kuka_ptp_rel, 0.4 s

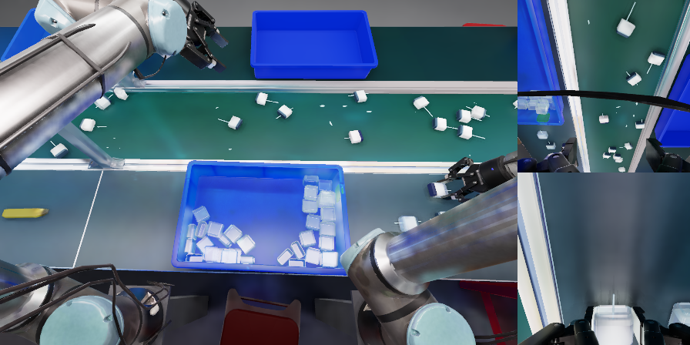R joints 31 -73 120 -115 -77 -151, 365 -555 15, 0 43 -90, -100 0 0, 44. L joints 70 -79 92 -118 -127 65, 570 92 327, 0 -64 -77, 100 1 0, 75. Camera 74 -7 765, 41 2 -91, 2 -100 -1

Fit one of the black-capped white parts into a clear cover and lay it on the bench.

R: PTP_REL {A1 -0.06, A2 -0.11, A3 0.13, A4 -0.21, A5 0.05, A6 -0.06}
R: GRIP(62.2)
L: PTP_REL {A1 0.18, A2 0.20, A3 -0.13, A4 0.23, A5 -0.45, A6 -29.83}
L: GRIP(75.8)
